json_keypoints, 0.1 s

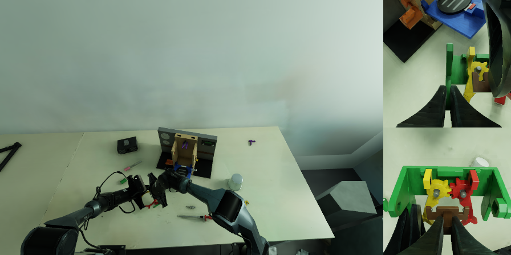R 245 125 109, 5 41 -91, -84 -48 -26, 8. L 284 166 90, 50 -52 -69, -84 -47 -26, 6. Camera -54 -41 936, 66 -3 -75, -3 -100 1
{"right": {"points": [239.3, 75.7, 217.8, 256.9, 132.0, 112.3, 233.2, 118.5, 104.9]}, "left": {"points": [223.4, 228.3, 173.0, 272.7, 159.8, 86.7, 294.5, 171.9, 93.4]}}

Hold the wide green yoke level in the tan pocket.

{"right": {"points": [239.8, 75.6, 210.9, 253.6, 130.0, 104.3, 236.7, 120.5, 99.2]}, "left": {"points": [223.4, 228.1, 173.1, 275.0, 160.9, 87.6, 291.9, 170.2, 92.7]}}
